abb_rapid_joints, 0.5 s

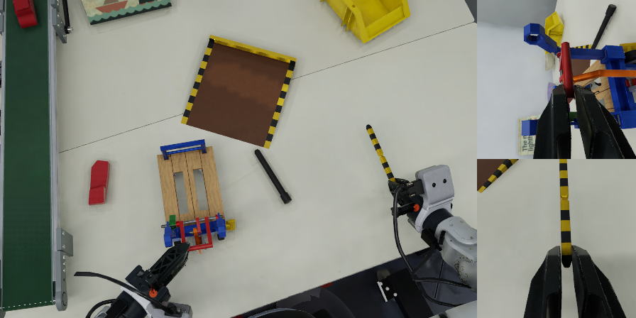R joints 5 -106 55 -19 106 -36 7, 240 -309 68, 84 11 -54, 3 -99 -16, 8. L joints 1 49 4 -26 24 -40 -31, 238 69 141, 51 -84 -16, -22 6 -97, 7. Camera 78 37 947, 32 -11 -94, -33 -94 0
T_ROB_R: MoveAbsJ [5.4,-106.4,54.8,-18.9,105.7,-35.9,7.2], vmax, fine, tool0;
T_ROB_R: g_MoveTo 7.9;
T_ROB_L: MoveAbsJ [1.0,48.6,3.9,-25.8,24.0,-39.9,-30.6], vmax, fine, tool0;
T_ROB_L: g_MoveTo 6.9;

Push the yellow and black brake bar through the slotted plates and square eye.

T_ROB_R: MoveAbsJ [5.5,-106.4,54.7,-18.7,93.8,-40.1,21.8], vmax, fine, tool0;
T_ROB_R: g_MoveTo 0.0;
T_ROB_L: g_MoveTo 0.0;
